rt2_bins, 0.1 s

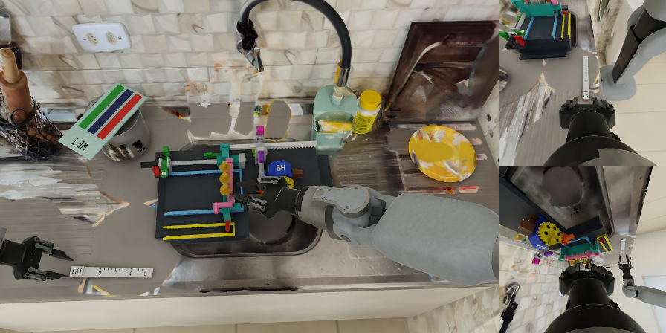R 498 -48 166, 42 76 -50, -87 49 1, 27. L 374 361 32, -1 -48 -88, -100 4 -1, 38. Camera 126 -62 952, 48 -2 -88, -4 -100 0

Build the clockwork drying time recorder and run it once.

0 127 127 128 128 128 128 187 128 127 126 128 128 128 157
